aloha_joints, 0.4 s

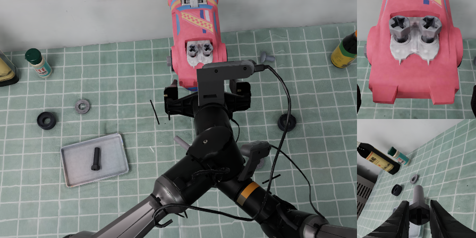R joints 51 93 -25 14 -50 43, 282 -7 148, 72 64 -27, 27 -62 -74, 18. L joints -55 109 -101 45 60 -68, 384 -28 267, 76 -2 -65, -2 -100 0, 99. Camera 91 49 953, 32 -3 -95, -10 -100 0
[-0.960, 1.905, -1.760, 0.786, 1.042, -1.195, 0.99, 0.890, 1.629, -0.435, 0.237, -0.881, 0.746, 0.18]

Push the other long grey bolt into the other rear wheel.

[-0.926, 1.933, -1.749, 0.790, 0.986, -1.199, 1.00, 0.890, 1.629, -0.435, 0.237, -0.881, 0.746, 0.05]
